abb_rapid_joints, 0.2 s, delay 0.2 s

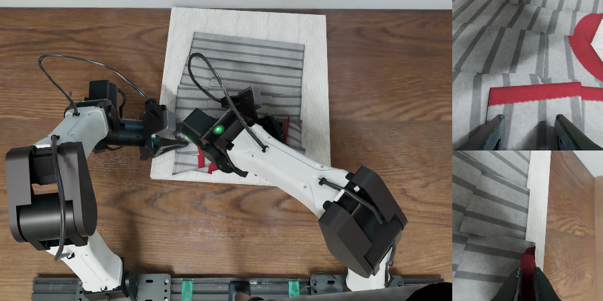R joints 49 113 87 -72 55 35, 334 -78 169, 57 -60 -56, 3 -67 74, 10. L joints 5 109 61 -42 64 87, 329 133 108, 10 -89 -45, -99 -13 4, 36. Camera 23 38 904, 33 -1 -95, 0 -100 1
T_ROB_R: MoveAbsJ [49.4,113.1,87.4,-71.5,54.9,35.2], vmax, fine, tool0;
T_ROB_R: g_MoveTo 10.3;
T_ROB_L: MoveAbsJ [4.6,108.9,61.2,-41.7,63.5,86.6], vmax, fine, tool0;
T_ROB_L: g_MoveTo 35.6;

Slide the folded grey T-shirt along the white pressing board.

T_ROB_R: MoveAbsJ [51.0,120.1,88.3,-69.2,60.2,41.9], vmax, fine, tool0;
T_ROB_R: g_MoveTo 0.0;
T_ROB_L: MoveAbsJ [5.1,108.2,60.7,-42.0,60.3,86.7], vmax, fine, tool0;
T_ROB_L: g_MoveTo 35.7;
